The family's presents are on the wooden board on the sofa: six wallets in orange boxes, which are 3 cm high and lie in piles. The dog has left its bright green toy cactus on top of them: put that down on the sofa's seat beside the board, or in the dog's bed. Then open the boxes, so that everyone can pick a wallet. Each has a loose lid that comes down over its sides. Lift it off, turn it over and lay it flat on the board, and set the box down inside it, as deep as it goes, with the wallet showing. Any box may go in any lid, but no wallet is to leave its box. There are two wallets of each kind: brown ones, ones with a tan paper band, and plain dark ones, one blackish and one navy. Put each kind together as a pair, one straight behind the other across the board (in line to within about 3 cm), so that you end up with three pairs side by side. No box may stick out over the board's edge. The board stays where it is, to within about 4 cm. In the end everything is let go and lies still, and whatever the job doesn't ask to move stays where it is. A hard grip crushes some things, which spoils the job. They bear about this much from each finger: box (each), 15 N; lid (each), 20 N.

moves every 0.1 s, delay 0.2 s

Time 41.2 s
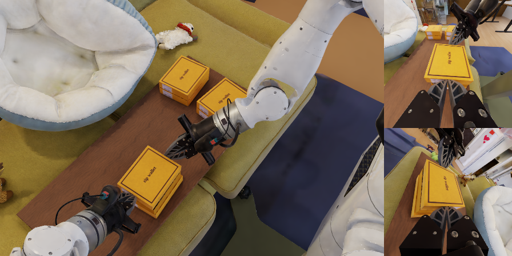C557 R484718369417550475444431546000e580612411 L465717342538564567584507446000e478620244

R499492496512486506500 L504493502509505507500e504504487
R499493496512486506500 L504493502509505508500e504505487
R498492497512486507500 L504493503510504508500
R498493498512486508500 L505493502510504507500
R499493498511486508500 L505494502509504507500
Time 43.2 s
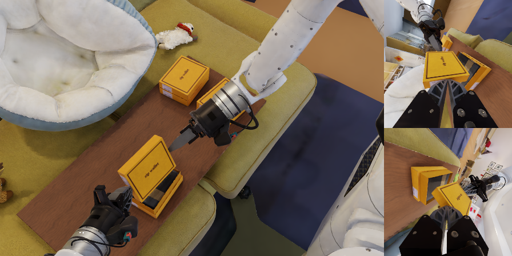C557 R485706368423539450503423436000e574605408 L464706343531544584513586450000e484627232

R499496495514493509500 L502497503506510514500
R499501495514493509500 L501501504507509514500
R500504496514493509500 L502504504507510514500
R501506495514493509500 L504505503507510514500
R501504496507496505500 L503502504504506508500
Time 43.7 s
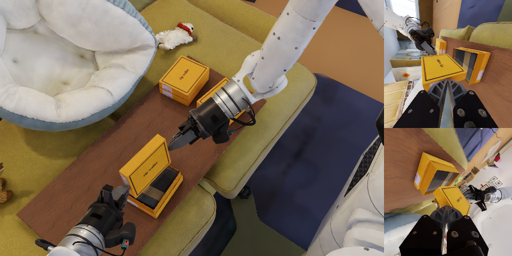C557 R484706369421539452522445419000e571603406 L464706343533544584479590461000e484628233

R501501496 L504500503
R499498497 L504498503
R499498497 L504497503
R499498497 L504497503
R499498496 L504498503
R499498496 L503498502
R499498497 L503498502
R499483496504497503500 L503483503503503504500
R498468496509495506500 L502468502504505509500
R495454496512494508500 L498454502506506512500
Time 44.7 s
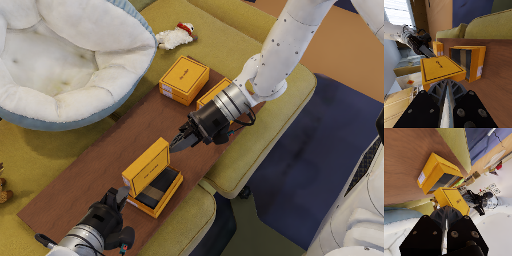C557 R485706368421539452528453416000e569600403 L464706343534544583469589466000e484628233

R494450495513493508500 L497449502507508514500
R490448495513492509500e514460488 L494447501508508514500
R488448494514492510500e517464488 L491447501508508514500
R482448493513493510500 L486450499507508514500
R478451491513492509500 L481452497507508515500
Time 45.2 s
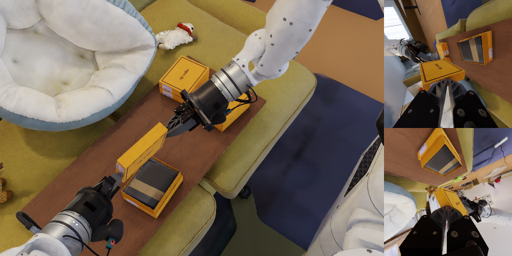C557 R482683368421540453542479412000e571583397 L461683343534544583444581480000e485622228

R473459489513492509500 L474459496507507514500
R470464488512493509500e499485486 L471465496506506513500
R469473488511494507500e496492489 L469475495505504512500
R467478488511495507500 L469481495504504512500
R466486487512495506500 L468489494503503512500
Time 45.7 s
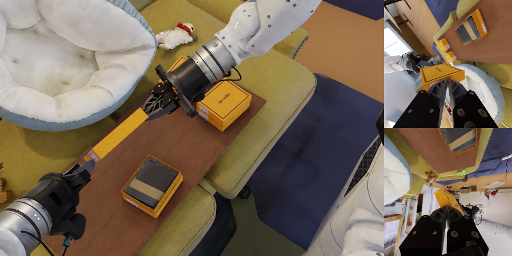C557 R469665365421540453553505415000e572573389 L448664339533544583425566496000e484617230

R466492487512494505500 L467493494503503512500
R466498486512494505500e480506487 L468500493502502512500
R466502487512495505500e479509488 L468505494501501512500
R468509486512495504500 L470512493500501512500
R470515487513495504500 L472518494500501513500
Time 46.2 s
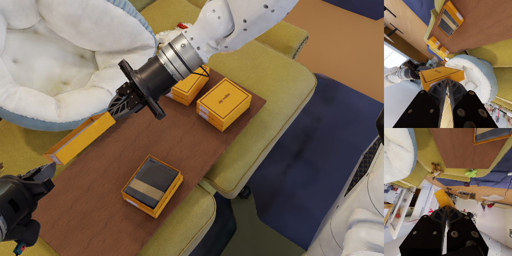C557 R452663361421543456558528424000e562574381 L431662335527547584412547502000e481617237

R474521488513494503500 L477524495500500513500
R477524490513494503500 L481527496500500513500
R480527491514494503500 L486531496499500513500
R483530491514494503500 L488533497499500513500
R486531491514493502500 L492534497499501513500
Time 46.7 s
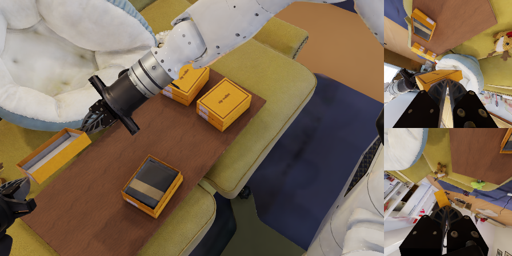C557 R439675357423550461562549439000e551582372 L418673332513552584402522501000e479619241

R488532491515493502500e486521494 L494536497499500513500
R489532493515493502500e489522498 L496536498499500513500e505513490
R490530492513492502500 L498537497498501513500e505514491
R492532493514491502500 L499535499499501513500
R493534493514491502500 L500535500499502514500
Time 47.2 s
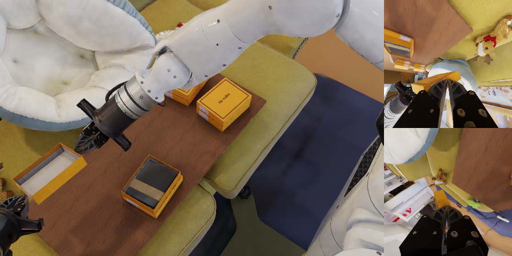C557 R433692356425558467567565464000e543592367 L412691331498556583400495500000e481624238

R494534493514491502500e493525501 L502536500498503514500
R495533494514490503500e495526506 L503538499498503514500
R495531493512490503500 L503538499497504514500
R496533494513490503500 L505539500497505514500
R497534494513490503500 L504538502497506514500
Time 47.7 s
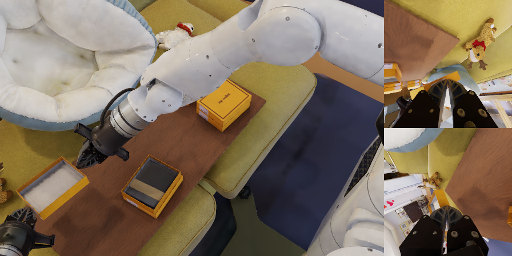C557 R431709355428564471568574495000e538605365 L409708330484556581406468504000e482629237

R497534494513489503500e499532505 L505539501496507514500
R498534494512488503500e501533509 L505538501496509515500
R497531494509490504500 L506538501496510515500
R498527494506493504500 L506534501497507510500
R499524494503496502500 L506529501498505505500
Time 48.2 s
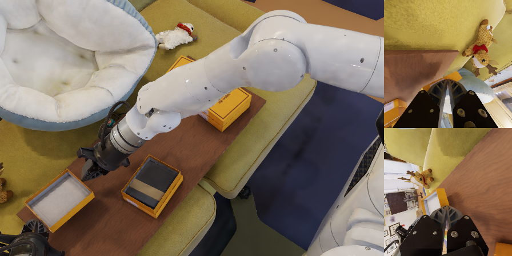C557 R430729355430567474561574528000e537621364 L409728330477555580421441518000e481637243

R498518494 L505521502499503502500
R498513494e505519507 L505517502
R501506497e505509511 L502509499
R503499500 L499504496
R504498502 L497502495
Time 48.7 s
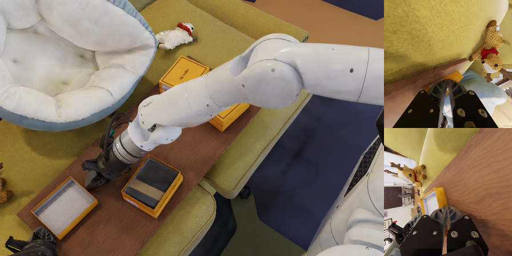C557 R430736355430567474559574531000e538630365 L409735329478555580424439521000e482642248

R503498504 L495500494
R502495503 L496495496
R502490503 L497491497
R501483503e502483511 L496483496
R500479503e503480513 L497479496
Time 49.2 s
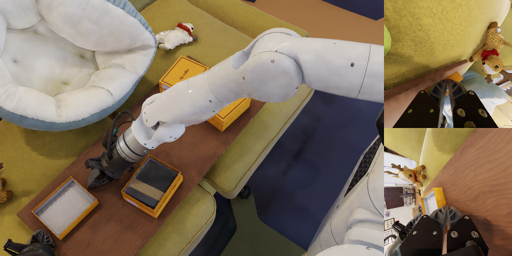C557 R432735356430567473559574531000e539628368 L408735328479555580424439522000e482643249

R498484500 L497486497
R499493499 L499495498
hold
L499500498
L498500498
